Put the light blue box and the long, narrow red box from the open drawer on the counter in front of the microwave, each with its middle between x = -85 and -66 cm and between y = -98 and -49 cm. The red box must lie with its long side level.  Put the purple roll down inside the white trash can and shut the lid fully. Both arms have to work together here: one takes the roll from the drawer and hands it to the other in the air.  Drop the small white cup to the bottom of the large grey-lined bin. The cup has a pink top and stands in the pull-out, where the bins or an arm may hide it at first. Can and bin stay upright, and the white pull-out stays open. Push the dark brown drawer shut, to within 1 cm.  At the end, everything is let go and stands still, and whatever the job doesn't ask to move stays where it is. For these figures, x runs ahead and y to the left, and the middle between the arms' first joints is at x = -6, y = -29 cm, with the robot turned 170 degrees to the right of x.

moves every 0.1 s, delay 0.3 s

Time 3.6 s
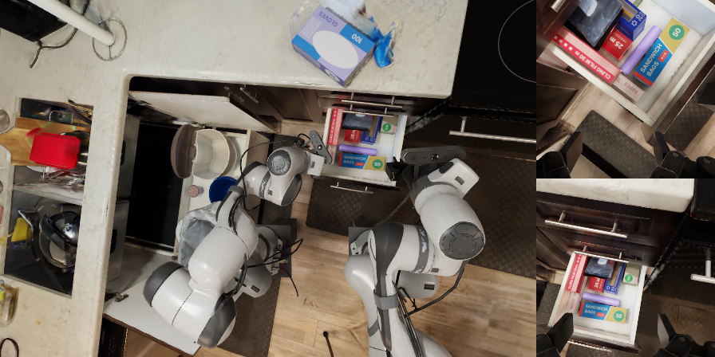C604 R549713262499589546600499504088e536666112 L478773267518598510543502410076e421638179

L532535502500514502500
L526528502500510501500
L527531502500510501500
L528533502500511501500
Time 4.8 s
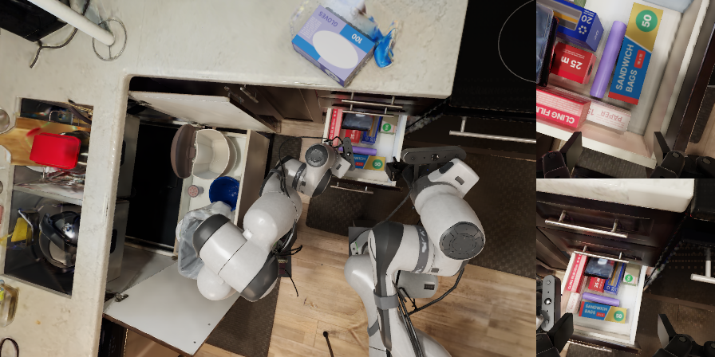C604 R549713262499589546600499504088e536666112 L498801266514599503512501401076e444649203

L524535502500511500500
L522531502500510500500
L520528502500509501500
L517524503501508501500
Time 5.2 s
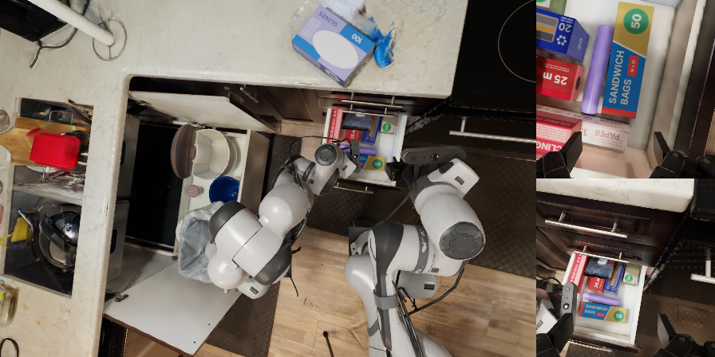C604 R549713262499589546600499504088e536666112 L503809265513599501503500400076e449654209

L515519503501507500500
L513516502501506500500
L511513501501505500500
L510511501501505500500
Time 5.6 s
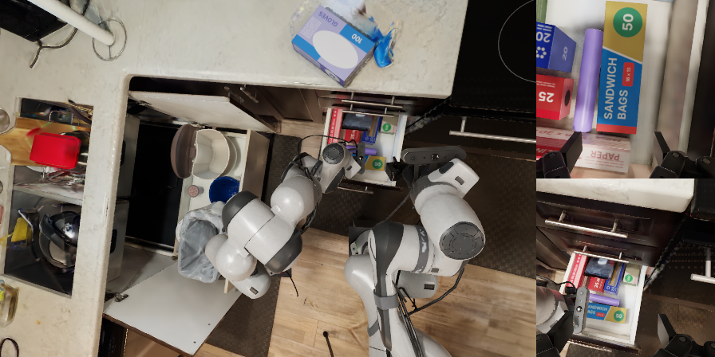C604 R549713262499589546600499504088e536666112 L508818265512599499495500400076e454661215

L510510501501505500500
L509509500501505500500
L509509500501505500500
L508507500501504500500
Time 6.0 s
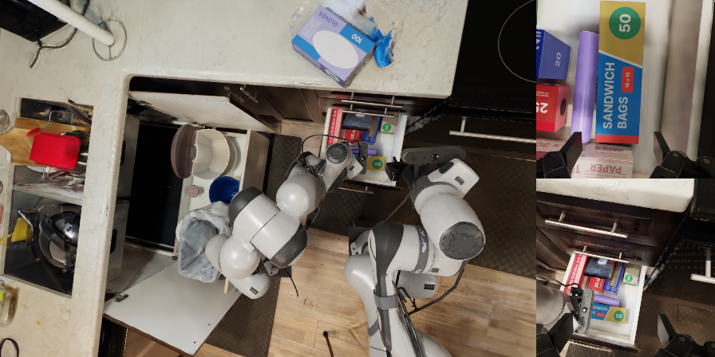C604 R549713262499589546600499504088e536666112 L510822265512599499492500400076e457664217

L507504501501503500500
L505502501
L504501501
L503500501
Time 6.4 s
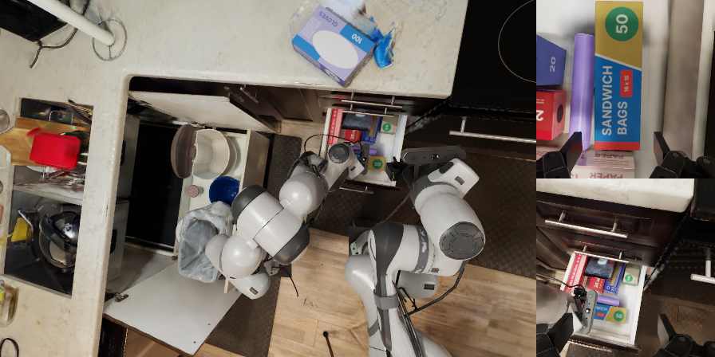C604 R549713262499589546600499504088e536666112 L511824265511599498490499401076e458666218

L503500500
L503500500
hold
hold
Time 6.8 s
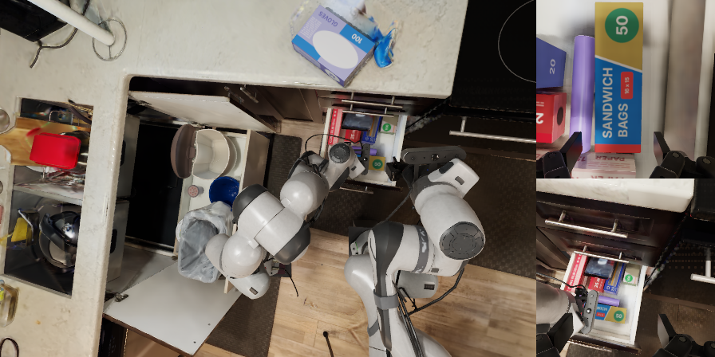C604 R549713262499589546600499504088e536666112 L512824265511599499489500401076e458666218

hold
hold
hold
L502509501
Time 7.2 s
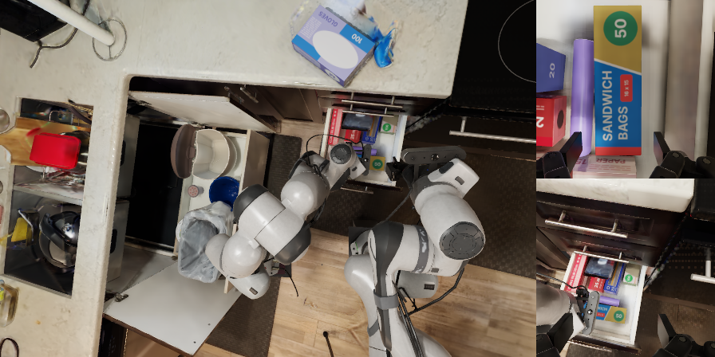C604 R549713262499589546600499504088e536666112 L512824265511599499488500401076e459667218

L505519501
L507527501
L508533500500499500500
L508533500
L507532500
L506522501
L506518501
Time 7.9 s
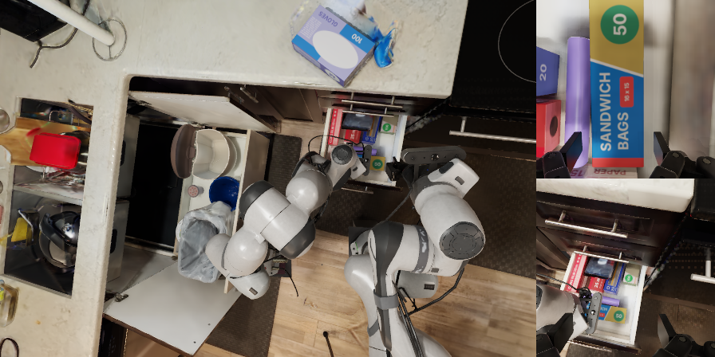C604 R549713262499589546600499504088e536666112 L513831265511599499487501401076e462671221

L506515501
L505514500
L504511499
L504510499
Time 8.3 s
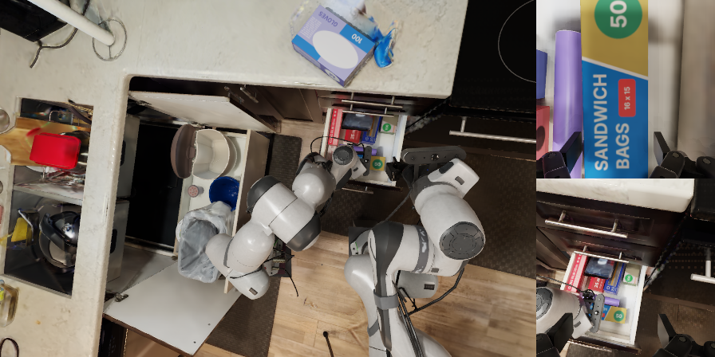C604 R549713262499589546600499504088e536666112 L514839265511599499487501401076e465678224

L504509499
L505509499
L505510499
L504511498
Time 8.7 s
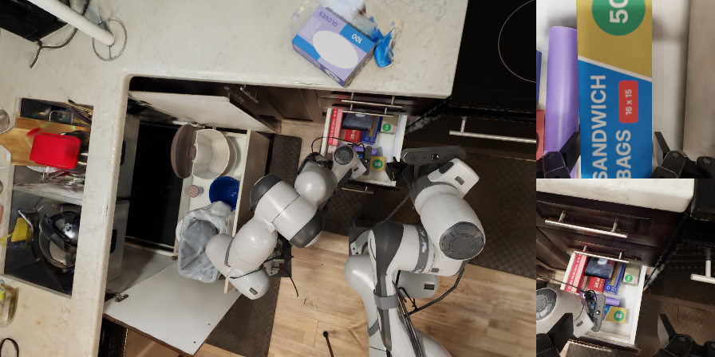C604 R549713262499589546600499504088e536666112 L515842265511599499487501401076e466681225

L504508498
L504505499
L504502499
L503500499
